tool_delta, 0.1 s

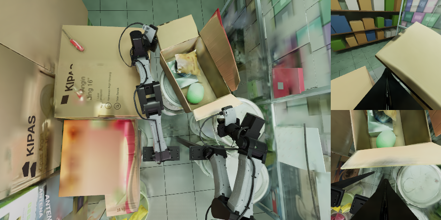R 331 705 35, -15 88 45, 95 0 31, 0. L 11 780 525, 49 33 80, 86 -4 -51, 0. Camera 1840, 9 99 12, 100 -9 0

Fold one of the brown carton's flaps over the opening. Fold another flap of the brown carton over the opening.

R505504521500500499500 L536527480496498503500
